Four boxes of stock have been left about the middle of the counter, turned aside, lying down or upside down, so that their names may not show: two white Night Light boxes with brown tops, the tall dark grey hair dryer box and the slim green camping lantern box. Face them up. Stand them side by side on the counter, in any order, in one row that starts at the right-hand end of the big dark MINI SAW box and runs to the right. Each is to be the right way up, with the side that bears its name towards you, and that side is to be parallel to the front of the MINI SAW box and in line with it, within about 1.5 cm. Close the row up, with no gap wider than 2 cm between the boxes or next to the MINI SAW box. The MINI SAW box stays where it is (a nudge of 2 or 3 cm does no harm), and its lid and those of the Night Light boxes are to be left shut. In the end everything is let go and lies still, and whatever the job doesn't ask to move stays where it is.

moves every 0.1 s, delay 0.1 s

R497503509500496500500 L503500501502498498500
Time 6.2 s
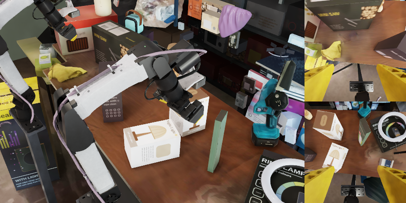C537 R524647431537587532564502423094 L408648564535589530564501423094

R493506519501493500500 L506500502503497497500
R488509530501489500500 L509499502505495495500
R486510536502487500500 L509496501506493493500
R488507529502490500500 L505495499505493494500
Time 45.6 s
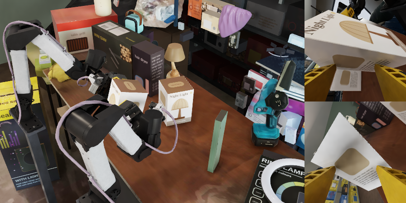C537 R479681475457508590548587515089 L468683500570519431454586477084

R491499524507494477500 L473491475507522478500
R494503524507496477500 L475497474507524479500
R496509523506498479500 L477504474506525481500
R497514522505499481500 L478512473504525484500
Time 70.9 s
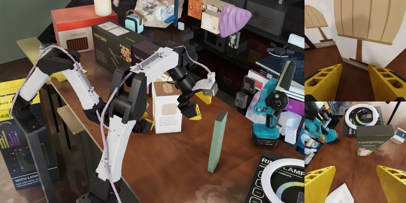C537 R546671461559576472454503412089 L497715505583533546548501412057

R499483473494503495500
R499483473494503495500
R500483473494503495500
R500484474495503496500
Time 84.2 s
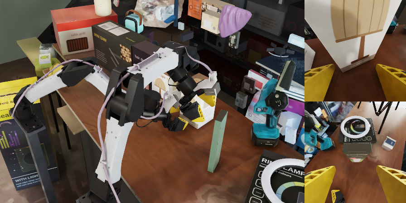C537 R550667451561571465450500413089 L530717510590535528529501404091

R521506484 L473476499497501503500
R518504486 L472468508494501506500
R511501491 L479470511494501505500
R508499493 L480470516492502505500
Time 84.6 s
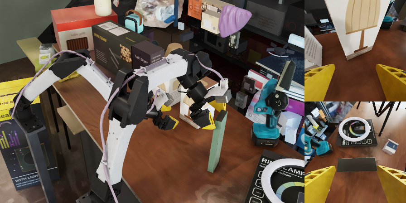C537 R557670447561571464450499413089 L521709509588541524527499404091

R508499495 L475477522491502508500
R508500494 L470481524490503510500
R506499495 L470475522489503508500
R502499496 L470472519488504506500
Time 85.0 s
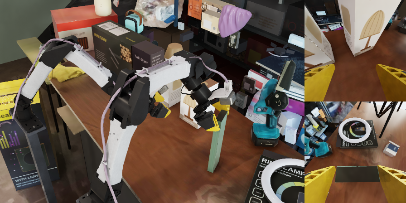C537 R559671445561571464451498413089 L512702516583552519526494404091

R501498499 L470474517488504506500
R501497499 L469477517489503506500
R501497499 L468479518489502506500
R501497499 L473483516491502505500
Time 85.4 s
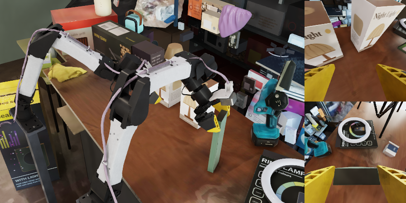C537 R559671445561571464451498413089 L502693521580559511524485404091

R501497499 L473483516492501504500
R500497498 L472486515493501504500
R500497499 L475490513494501504500
R499497499 L479491511494501503500
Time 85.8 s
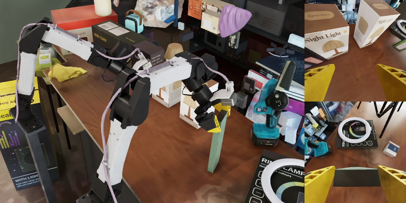C537 R560671445561571464451498413089 L494686526578562506525479405091

R499496500 L481494509495500503500
R499496500 L482497508495500504500
R499496500 L484497508496500503500
R500496500 L486498508497500502500
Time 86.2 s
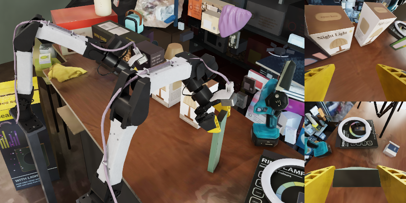C537 R560671445560571464451498413089 L489683528577564503525475406091

R499496500 L487499507497500502500
R499496500 L487500507497499503500
R500497500 L488501507498499503500
L488501507498499503500
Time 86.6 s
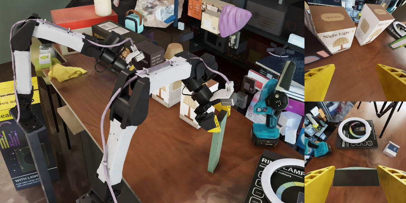C537 R559671445561571465451499413089 L487681529576565502525474407091

L489501506498499503500
L492503505
L494504505
L495505504
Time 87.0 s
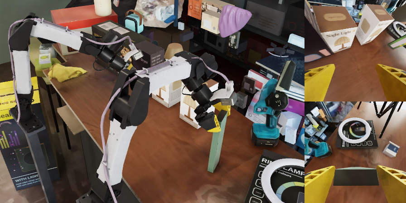C537 R559671445561571465451499413089 L485680530576565501525473407091

L495505504
L495505505
L496504504
L497502502
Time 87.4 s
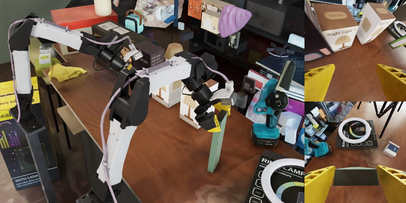C537 R559671445561571465451499413089 L484681531575566502526473407091

hold
hold
hold
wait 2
R500500500500500499460
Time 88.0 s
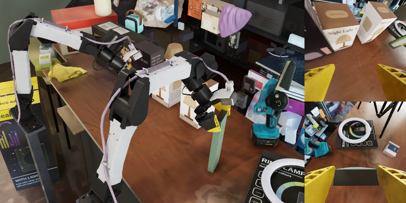C537 R559671445561571465451499413089 L484681531575566501526473407091

R500500500500500499460
R500500500500500499460
R499500499499500500460
R499500499499500500460
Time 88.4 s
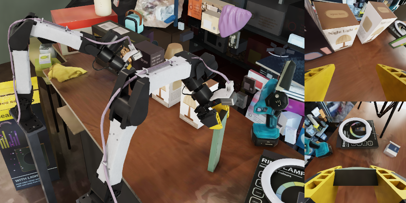C537 R560670445561571465451500413059 L484681531575567501526473407091

R499500499499500500460
R498491499
R498482500
R495473505500497500490
R497466514503494499490
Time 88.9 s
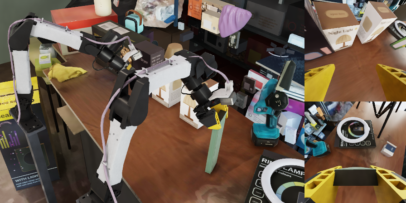C537 R558667444560572464451497413059 L484681531575567501526473407091

R489473523503488501490
R482480532503482504490
R474486539502477506490
R471481539503475506490
